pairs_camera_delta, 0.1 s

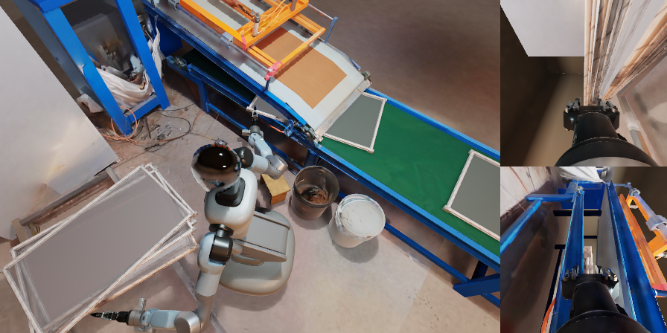R 36 -428 1941, 2 -85 52, 0 -52 -85, 53. L -780 747 1308, -100 -5 4, 1 53 85, 48. Camera 1947, 0 -52 -85

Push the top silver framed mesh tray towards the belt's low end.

R: position x=-2 y=-2 z=+0 rotation rx=+0.2 ry=-0.2 rz=-0.2 grip=+1 | L: rotation rx=+0.0 ry=+0.0 rz=-0.1 grip=-1
